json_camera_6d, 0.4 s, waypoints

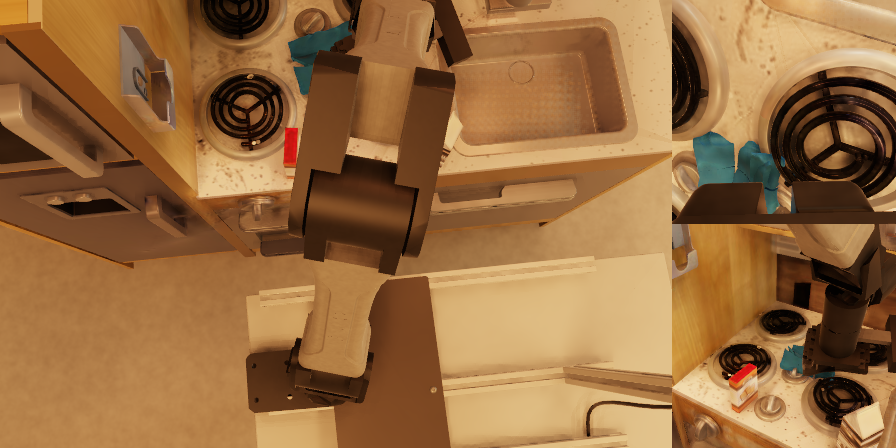R 4 -191 823, -10 -4 99, 39 92 8, 0. Camera 804, 0 -19 -98
{"arm": {"position": [0.004, -0.191, 0.823], "rotation": [0.916, -0.394, 0.075, 0.389, 0.918, 0.078], "gripper": 0.000}}

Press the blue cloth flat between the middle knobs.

{"arm": {"position": [0.004, -0.188, 0.829], "rotation": [0.917, -0.390, 0.086, 0.386, 0.920, 0.064], "gripper": 0.000}}
